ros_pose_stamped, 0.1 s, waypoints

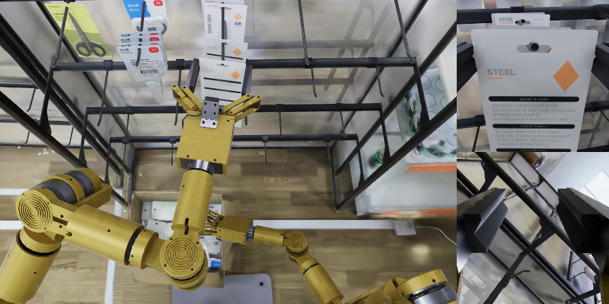R 328 99 599, 28 93 -24, -61 36 70, 44. L 491 -53 1250, 96 -20 -18, -20 -98 0, 87. Camera 68 -50 1909, 35 -1 -94, -5 -100 -1
right_pose: {position: {x: 0.3277, y: 0.0990, z: 0.5988}, orientation: {x: -0.183, y: 0.765, z: 0.533, w: 0.312}}
right_gripper: {position: 0.0436}
left_pose: {position: {x: 0.4911, y: -0.0529, z: 1.2498}, orientation: {x: 0.763, y: -0.078, z: 0.638, w: 0.064}}
left_gripper: {position: 0.0873}

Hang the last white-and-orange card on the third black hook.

right_pose: {position: {x: 0.3279, y: 0.0987, z: 0.5987}, orientation: {x: -0.182, y: 0.763, z: 0.536, w: 0.311}}
right_gripper: {position: 0.0448}
left_pose: {position: {x: 0.4942, y: -0.0541, z: 1.2473}, orientation: {x: 0.764, y: -0.081, z: 0.636, w: 0.065}}
left_gripper: {position: 0.0742}
